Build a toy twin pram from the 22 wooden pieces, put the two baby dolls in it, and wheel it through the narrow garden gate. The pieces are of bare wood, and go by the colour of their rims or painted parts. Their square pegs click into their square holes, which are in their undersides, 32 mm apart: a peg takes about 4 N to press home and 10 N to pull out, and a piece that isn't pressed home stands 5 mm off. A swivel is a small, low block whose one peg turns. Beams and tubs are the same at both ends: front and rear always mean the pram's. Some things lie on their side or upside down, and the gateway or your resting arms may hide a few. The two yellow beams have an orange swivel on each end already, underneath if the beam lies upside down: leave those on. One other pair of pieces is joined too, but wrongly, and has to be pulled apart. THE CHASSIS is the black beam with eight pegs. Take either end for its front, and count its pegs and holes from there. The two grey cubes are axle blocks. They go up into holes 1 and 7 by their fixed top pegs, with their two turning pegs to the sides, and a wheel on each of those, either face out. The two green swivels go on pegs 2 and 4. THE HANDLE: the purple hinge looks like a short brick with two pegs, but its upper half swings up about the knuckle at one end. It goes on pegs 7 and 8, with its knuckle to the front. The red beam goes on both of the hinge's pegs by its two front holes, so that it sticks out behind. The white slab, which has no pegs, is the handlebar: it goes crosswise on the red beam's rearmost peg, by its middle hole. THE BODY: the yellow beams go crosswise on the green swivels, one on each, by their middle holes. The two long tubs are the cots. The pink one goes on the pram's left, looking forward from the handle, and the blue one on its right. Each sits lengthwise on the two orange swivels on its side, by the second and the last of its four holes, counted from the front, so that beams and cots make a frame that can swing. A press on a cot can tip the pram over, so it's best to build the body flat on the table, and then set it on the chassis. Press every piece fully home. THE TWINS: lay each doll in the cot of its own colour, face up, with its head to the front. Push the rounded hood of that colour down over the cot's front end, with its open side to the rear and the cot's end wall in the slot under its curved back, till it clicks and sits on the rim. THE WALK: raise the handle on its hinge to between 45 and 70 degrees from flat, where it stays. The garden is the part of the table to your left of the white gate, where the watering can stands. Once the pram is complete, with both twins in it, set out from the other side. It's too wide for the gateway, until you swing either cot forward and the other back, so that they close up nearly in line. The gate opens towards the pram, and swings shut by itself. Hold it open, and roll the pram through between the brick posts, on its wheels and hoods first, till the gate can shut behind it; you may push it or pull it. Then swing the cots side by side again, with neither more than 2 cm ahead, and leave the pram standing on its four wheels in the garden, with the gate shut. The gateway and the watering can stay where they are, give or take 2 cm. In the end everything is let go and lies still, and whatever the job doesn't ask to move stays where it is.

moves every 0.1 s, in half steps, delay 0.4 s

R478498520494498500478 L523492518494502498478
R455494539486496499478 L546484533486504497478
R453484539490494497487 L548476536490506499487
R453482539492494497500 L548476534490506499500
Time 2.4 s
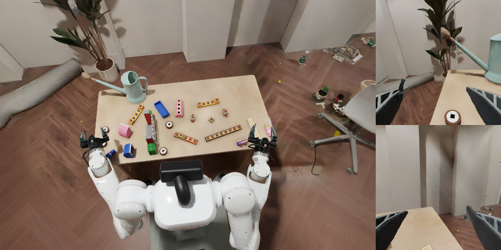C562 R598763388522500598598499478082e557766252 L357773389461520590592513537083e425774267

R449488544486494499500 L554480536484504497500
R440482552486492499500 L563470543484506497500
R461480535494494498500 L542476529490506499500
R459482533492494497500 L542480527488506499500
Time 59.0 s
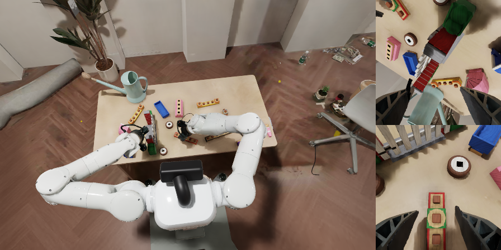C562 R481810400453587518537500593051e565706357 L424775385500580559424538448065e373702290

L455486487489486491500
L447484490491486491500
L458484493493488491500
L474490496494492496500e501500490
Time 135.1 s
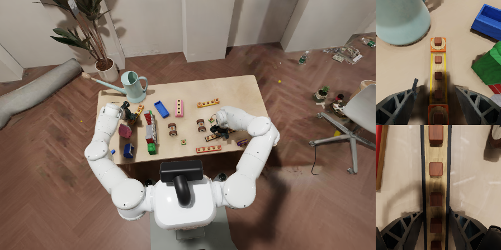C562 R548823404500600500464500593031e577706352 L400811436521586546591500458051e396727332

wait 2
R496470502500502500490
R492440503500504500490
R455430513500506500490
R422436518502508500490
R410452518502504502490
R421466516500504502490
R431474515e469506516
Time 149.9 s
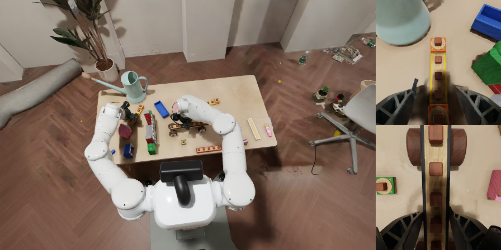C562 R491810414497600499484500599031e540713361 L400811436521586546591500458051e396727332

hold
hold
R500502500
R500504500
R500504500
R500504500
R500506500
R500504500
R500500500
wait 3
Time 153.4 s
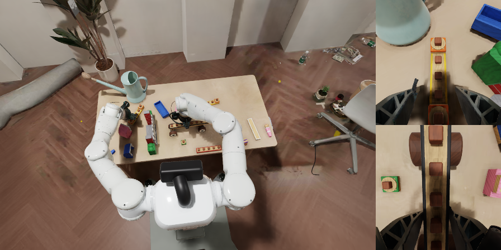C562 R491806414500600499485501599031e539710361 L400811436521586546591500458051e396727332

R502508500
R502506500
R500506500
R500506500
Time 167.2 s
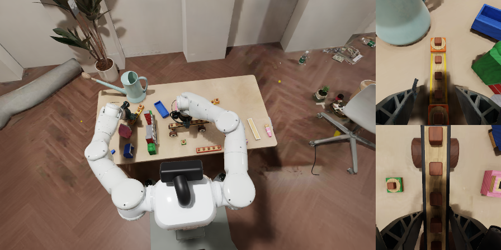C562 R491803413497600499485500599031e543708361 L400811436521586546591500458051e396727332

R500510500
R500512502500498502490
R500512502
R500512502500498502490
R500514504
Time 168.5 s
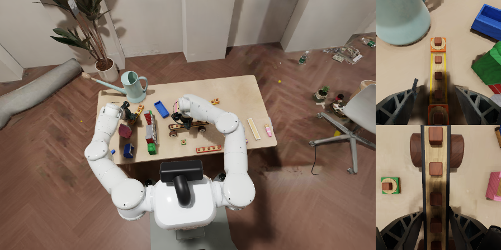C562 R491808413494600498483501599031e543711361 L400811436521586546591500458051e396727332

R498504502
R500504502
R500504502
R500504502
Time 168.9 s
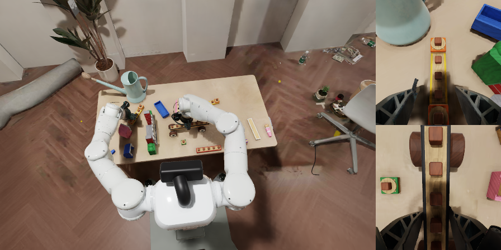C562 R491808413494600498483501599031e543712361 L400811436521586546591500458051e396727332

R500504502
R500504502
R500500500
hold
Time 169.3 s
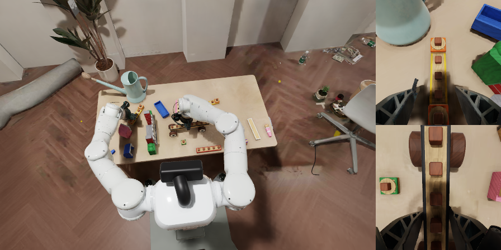C562 R491809413494600498483501599031e543712361 L400811436521586546591500458051e396727332

hold
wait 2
R500500500500500498490
R502500500500500496490
R500474502
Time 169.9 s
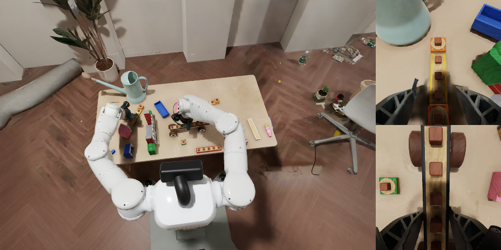C562 R491809413494600499483500599031e543712361 L400811436521586546591500458051e396727332

R500446502
R498458504
R498482502
R500500498
hold
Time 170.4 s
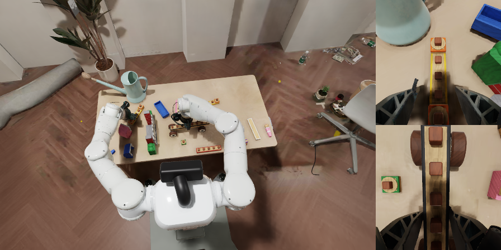C562 R492805413496600498483501599031e543710361 L400811436521586546591500458051e396727332

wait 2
R500506500
R500512500
R500512500
R498512500500498502490
R498514502
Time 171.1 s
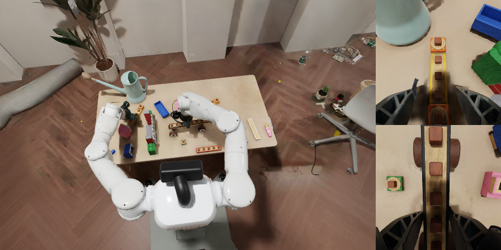C562 R492803413495600499483500599031e543708361 L400811436521586546591500458051e396727332

R500512502
R500512502
R500512502500500502490
R500512502
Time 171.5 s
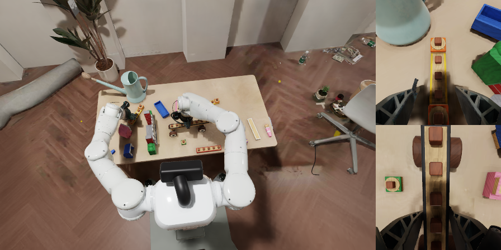C562 R491805413495600498482501598031e543709361 L400811436521586546591500458051e396727332

R500508502
R500506502
R498506502
R498506502
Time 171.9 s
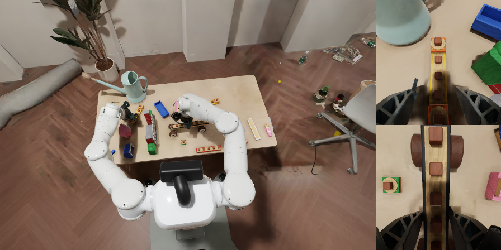C562 R492807413494600498482501598031e543711361 L400811436521586546591500458051e396727332

R498504500
R500504500
R500504500
R500504500
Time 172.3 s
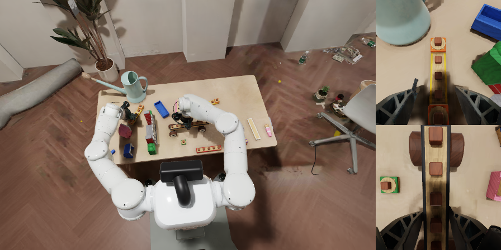C562 R492808414494600498483501598031e543712361 L400811436521586546591500458051e396727332

R500504500
R500504502
R500506502
R500506502
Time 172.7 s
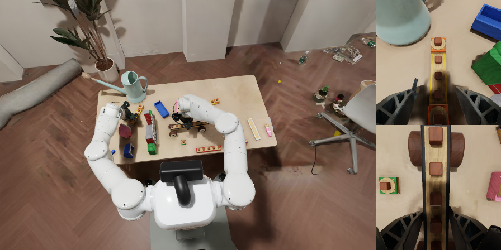C562 R492809414494600498483501598031e542712361 L400811436521586546591500458051e396727332

R498504500
R496502500
hold
hold
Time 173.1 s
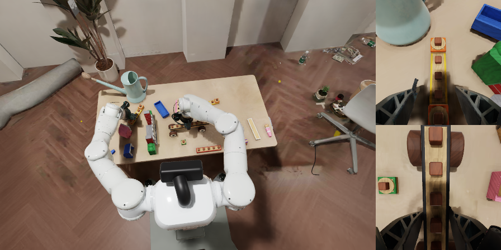C562 R492809414493600498483501598031e542713361 L400811436521586546591500458051e396727332

hold
hold
R500502500
hold
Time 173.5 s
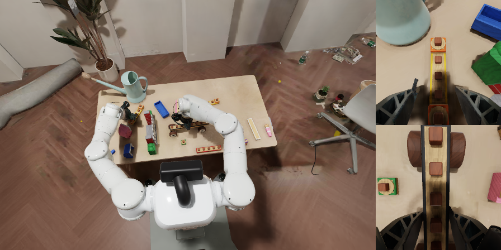C562 R491810414494600498483501598031e542713361 L400811436521586546591500458051e396727332

hold
R500502500
R500504500
R500504500
R500504500
R500504500
hold
hold
R500500500
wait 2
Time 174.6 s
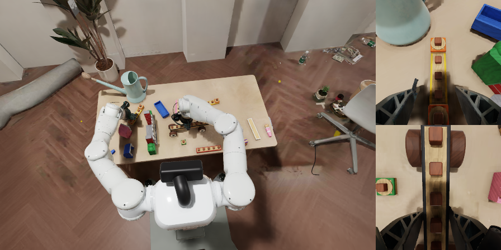C562 R491811414494600498483501598031e541713361 L400811436521586546591500458051e396727332

hold
R500498500
R500496500500500498490
R500492500
R500492500502500496490
R500466500
R498440500
R500452504
R500478504
hold
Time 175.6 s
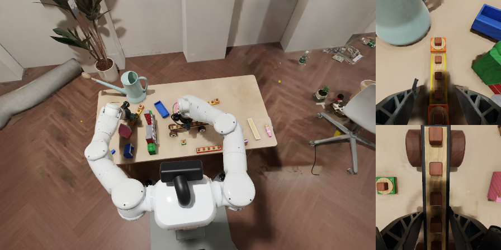C562 R491809414496600499482500598031e541712361 L400811436521586546591500458051e396727332

hold
hold
hold
R500504500
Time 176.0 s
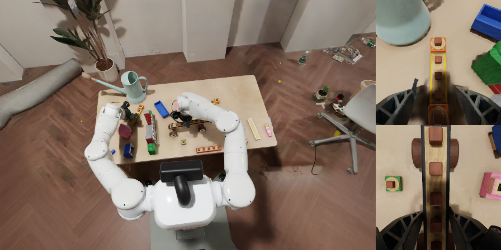C562 R491803414496600499482500598031e543708361 L400811436521586546591500458051e396727332

R500512500
R500512500
R500512500
R500514500498500498490
R500512500
R498512500
R500514500
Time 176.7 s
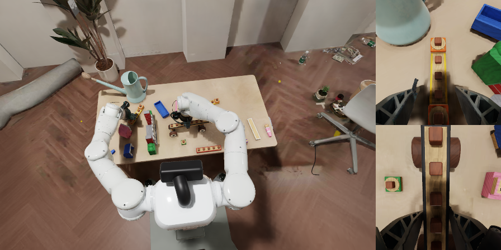C562 R491804414496600499483500598031e542709361 L400811436521586546591500458051e396727332

R500512500
R500508500
R500506502
R500506502
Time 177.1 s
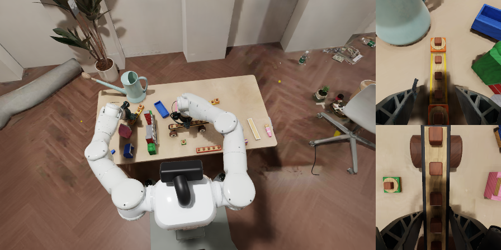C562 R491807413496600498483501598031e541711361 L400811436521586546591500458051e396727332

R500506502
R500506502
R500506502
R500504502
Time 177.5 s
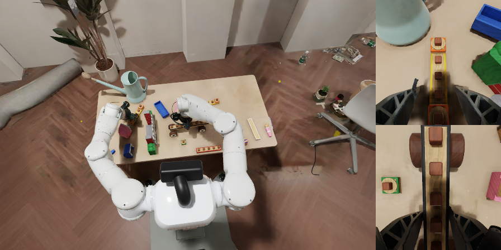C562 R491808413496600498483501598031e541711361 L400811436521586546591500458051e396727332

R500504502
R500504502
R500504502
R500504502
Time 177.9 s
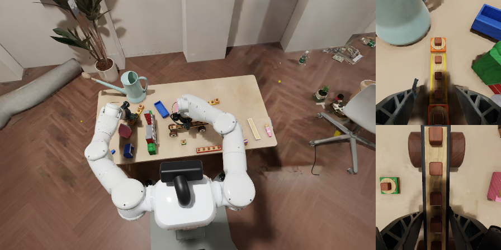C562 R491809413496600498483501598031e540712361 L400811436521586546591500458051e396727332

R500504502
R502504502
R504504502
hold
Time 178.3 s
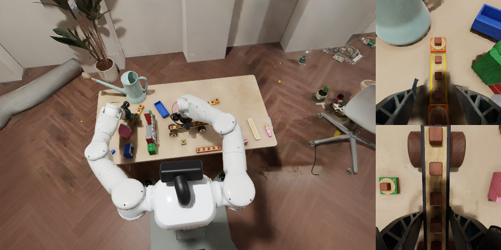C562 R491809413496600498483501598031e540712361 L400811436521586546591500458051e396727332

hold
hold
hold
hold
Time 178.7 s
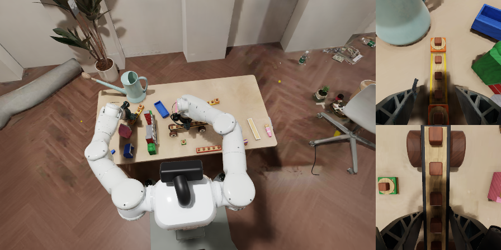C562 R491810414496600498482501598031e540713361 L400811436521586546591500458051e396727332

hold
R500502500
hold
R500502500
R500504500
R500504500
R498504498
R498502498
R498502500
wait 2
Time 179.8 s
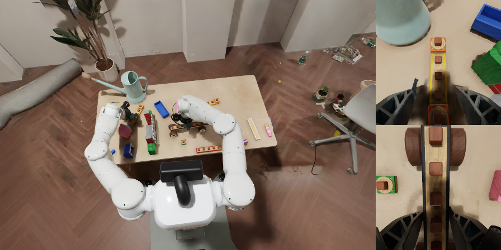C562 R492810414497600498483501598031e540713361 L400811436521586546591500458051e396727332

hold
R498502498
R498504496
R500508496
R500508494
R500510494
R500510494
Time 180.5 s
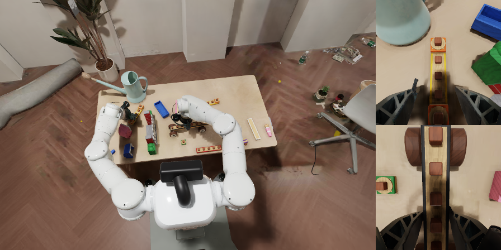C562 R491811414497600498483501598031e540713361 L400811436521586546591500458051e396727332

R500512494
R502512494
R501512492
R501512490
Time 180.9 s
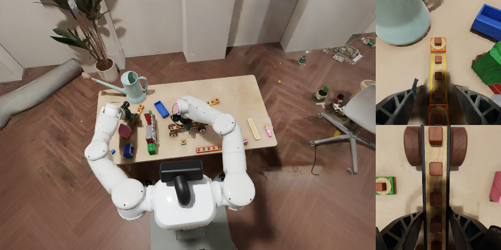C562 R491812414496600499483500598031e540714360 L400811436521586546591500458051e396727332

R503514490
R503516490
R500500500500500500490
hold
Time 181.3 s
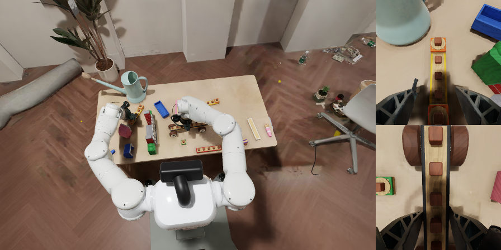C562 R491812414496600499483500598031e540714360 L400811436521586546591500458051e396727332

hold
hold
R500502498500500500516
R500502498500500500516
R500502498500500500514
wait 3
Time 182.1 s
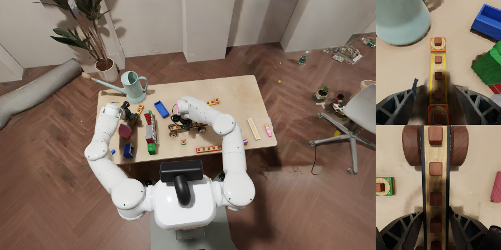C562 R491813414496600499483500598044e540714360 L400811436521586546591500458051e396727332

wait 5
R500470500
R500440500
R493434481499500510500
R487448459499500516500
R488482439497500516500
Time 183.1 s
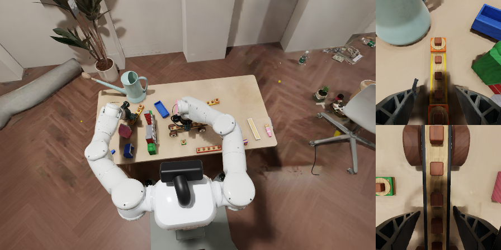C562 R491812413497600499483501598046e542713360 L400811436521586546591500458051e396727332

R485506435497500516500
R487518437497500512500
R488524441497500512500
R490524449497500510500e537532491
